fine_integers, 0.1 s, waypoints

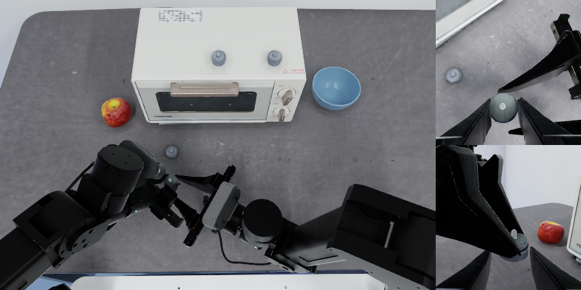R 229 101 140, 51 86 0, 86 -51 0, 37. L 233 115 156, 49 -45 -75, -68 -73 -1, 26. Camera 5 23 779, 44 0 -90, -2 -100 -1
22927,10142,13964,-15941,-9077,-15857,3675,23262,11524,15644,25273,-10003,9679,2560

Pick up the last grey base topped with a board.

23281,10834,13522,-16047,-9094,-15846,3786,23251,11533,15632,25281,-9985,9697,1882
